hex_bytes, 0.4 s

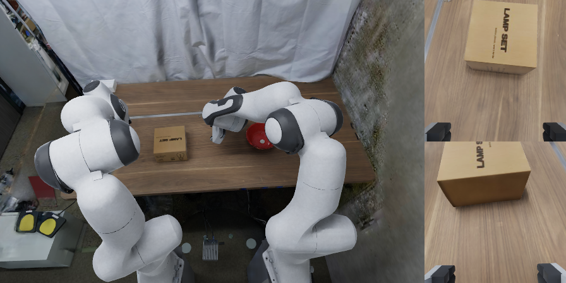R -19 1014 735, -43 90 -4, -1 4 100, 69. L -392 932 692, 20 98 4, 20 0 -98, 78. Camera 1125, -2 83 55, 100 2 0

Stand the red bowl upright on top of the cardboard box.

62284C69781F7F5A3B4988488006CA7FA7A3797000
